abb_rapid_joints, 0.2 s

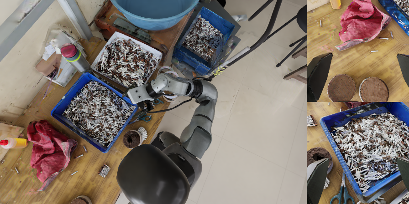R joints -35 -67 -11 -36 54 58 50, 256 -95 175, 34 76 -55, 93 -37 7, 82. L joints 18 80 72 3 -27 60 -84, 215 364 205, 71 -34 -62, -40 -92 4, 82. Camera 92 -36 794, 16 -20 -97, -75 -66 1
T_ROB_R: MoveAbsJ [-34.6,-67.3,-10.8,-35.6,53.7,58.4,50.1], vmax, fine, tool0;
T_ROB_R: g_MoveTo 81.8;
T_ROB_L: MoveAbsJ [17.6,80.5,72.4,2.7,-27.3,59.8,-83.5], vmax, fine, tool0;
T_ROB_L: g_MoveTo 81.8;

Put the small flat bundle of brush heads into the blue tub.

T_ROB_R: MoveAbsJ [-47.9,-66.1,6.0,-30.2,49.3,56.5,52.7], vmax, fine, tool0;
